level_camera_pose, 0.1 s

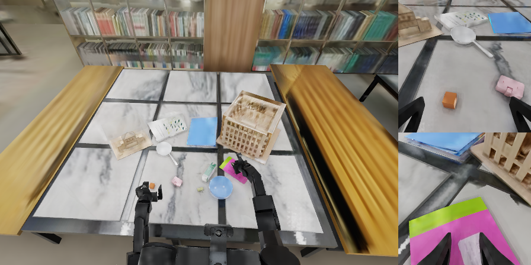R 241 1133 773, -41 53 74, 88 2 47, 30. L -278 1047 552, 5 36 93, 100 -2 -5, 99. Camera 1182, 0 73 69, 100 0 0
R560783443459553574588502547030 L430762388505536593600498495099

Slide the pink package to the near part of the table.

R562783444460554574588501547030
